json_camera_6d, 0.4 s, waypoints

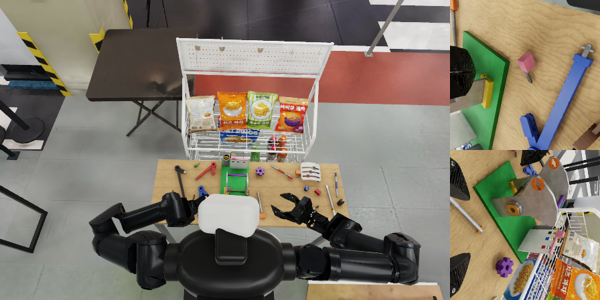R 245 243 1298, -64 -28 71, 68 -63 37, 70. L -17 253 1342, 53 2 85, -44 -85 29, 0. Camera 1347, 1 -50 -86
{"right": {"position": [0.245, 0.243, 1.298], "rotation": [-0.347, -0.722, -0.599, 0.684, -0.632, 0.365], "gripper": 0.070}, "left": {"position": [-0.017, 0.253, 1.342], "rotation": [-0.730, 0.525, 0.438, -0.436, -0.851, 0.294], "gripper": 0.000}}

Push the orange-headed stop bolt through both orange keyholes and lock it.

{"right": {"position": [0.220, 0.293, 1.305], "rotation": [-0.238, -0.810, -0.536, 0.864, -0.429, 0.265], "gripper": 0.059}, "left": {"position": [-0.032, 0.245, 1.337], "rotation": [-0.592, 0.756, 0.281, -0.613, -0.648, 0.453], "gripper": 0.000}}
